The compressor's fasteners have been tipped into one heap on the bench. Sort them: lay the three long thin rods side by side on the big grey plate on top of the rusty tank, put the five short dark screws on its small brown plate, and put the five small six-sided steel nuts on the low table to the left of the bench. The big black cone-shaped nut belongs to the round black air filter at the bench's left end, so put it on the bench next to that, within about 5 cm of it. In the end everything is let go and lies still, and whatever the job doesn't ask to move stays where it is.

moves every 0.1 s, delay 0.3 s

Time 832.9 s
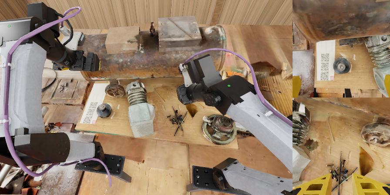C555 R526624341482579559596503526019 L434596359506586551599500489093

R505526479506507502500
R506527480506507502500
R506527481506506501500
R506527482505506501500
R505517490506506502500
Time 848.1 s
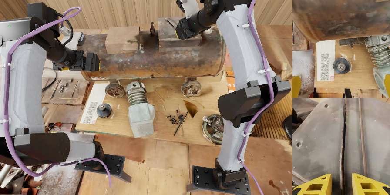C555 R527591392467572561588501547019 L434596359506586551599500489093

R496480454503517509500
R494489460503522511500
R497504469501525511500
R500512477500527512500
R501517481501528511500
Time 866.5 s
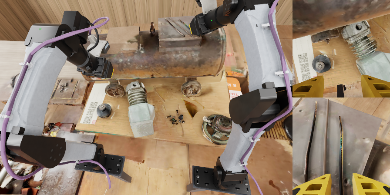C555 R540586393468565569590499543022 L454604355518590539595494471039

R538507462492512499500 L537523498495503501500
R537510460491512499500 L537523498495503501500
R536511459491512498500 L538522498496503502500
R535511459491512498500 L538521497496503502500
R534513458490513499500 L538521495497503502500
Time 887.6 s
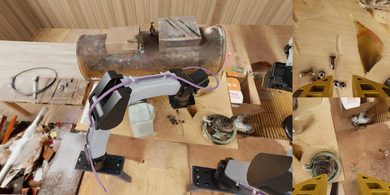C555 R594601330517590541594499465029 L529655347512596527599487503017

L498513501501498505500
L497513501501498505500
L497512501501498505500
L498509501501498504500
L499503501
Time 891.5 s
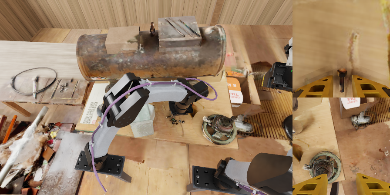C555 R594601330517590541594499465029 L527671346498597525600501505017

L499502500
L498502500
L498502499
L498502499
L498502499
L498502499
L497502499499500500495
L497502499499500500495
L497502499499500500495
L498502498498500500495
L498502498498500500495
L498502498498500501495
L498502497498500501495
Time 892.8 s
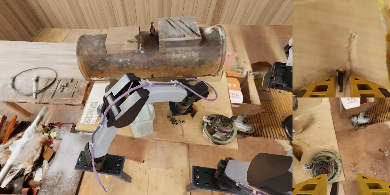C555 R594601330517590541594499465029 L527671346499597526600500505010

L498502497
L498502497
L498502497
L499497498499500499507
L500492499
L502482498500500496500
L504473498502500494500
L504456488502500493500
L505439480503500492500
L505426473503500491500
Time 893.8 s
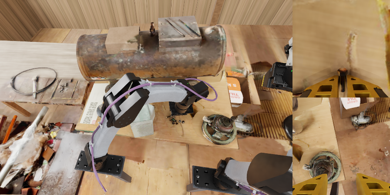C555 R594601330517590541594499465029 L527671346499597526600500505004

L504422468504500491500
L502438478503500492500
L502456490503499494500
L502468499502498495500
L504472503502498495500
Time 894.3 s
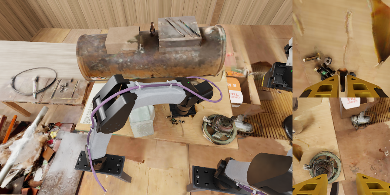C555 R594601330517590541594499465029 L527658338502596526600496504005

L506472503503499494500
L507471504503499494500
L507474504503500494500
L504479503503500495500
L501487502502500497500
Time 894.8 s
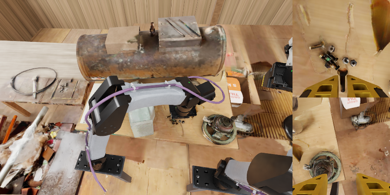C555 R594601330517590541594499465029 L526655335502597526600497504005

L500496501
hold
L500503501
L500503501
L501503501
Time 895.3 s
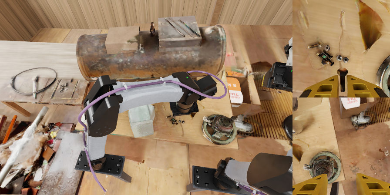C555 R594601330517590541593499465029 L528648336507596528600491504005

L500503501
L500502501
L500503501
L501502501
L500502501
L501503501
L495490506501501499500
L489478512501503497500
L479460520503505495500
L470444526504507493500
L464435526505510493500
L463437524505512494500
L465442522504513496500
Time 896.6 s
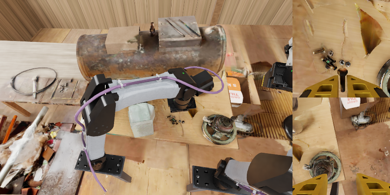C555 R594601330517590541593499465029 L524643340509595530599489504005

L466446522504513497500
L468446523505513498500
L468446523506513498500
L470444524507513497500
L471444524507512497500
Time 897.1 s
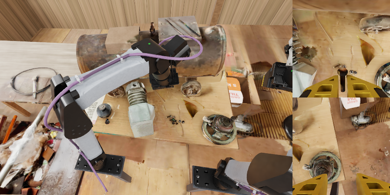C555 R594601330517590541593499465029 L510620354517591539599483497005

L471444525509512498500
L473447526510512499500
L473457530510512501500
L474466535510512503500
L478479536509512505500
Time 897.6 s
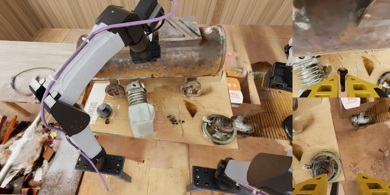C555 R594601330517590541593499465029 L496596368522583551598481489005

L482486534509512505500
L485489532509512504500
L486491535509511504500
L487491541511511504500
L488493545513511504500
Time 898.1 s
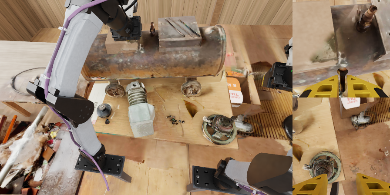C555 R594601330517590541593499465029 L482582381522576562597487482005

L497495535510510502500
L503500533508510501500
L508507531506509501500
L507510533505508500500
L505509531505507500500
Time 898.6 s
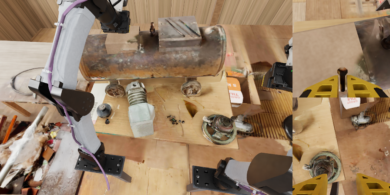C555 R594601330517590541593499465029 L473581392518572567597497477005

L505510528504507499500
L507508523503506498500
L509509520502506498500
L511511518501506498500
L511511517501505498500
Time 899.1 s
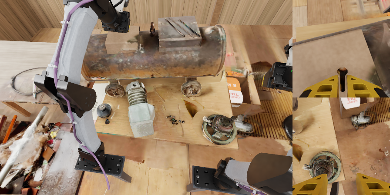C555 R594601330517590541593499465029 L472584399517572567596501473005

L510508516502505497500
L510507515502505497500
L510509515501505497500
L510509515501505497500
L510510515501505497500
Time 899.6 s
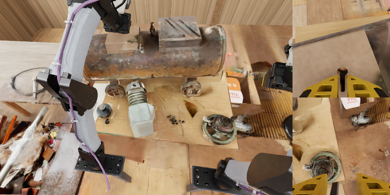C555 R594601330517590541593499465029 L472587401517573566596502473005

L510508514501505497500
L509507514502504497500
L509506513502504497500
L509506513502504497500
L509505512502504497500
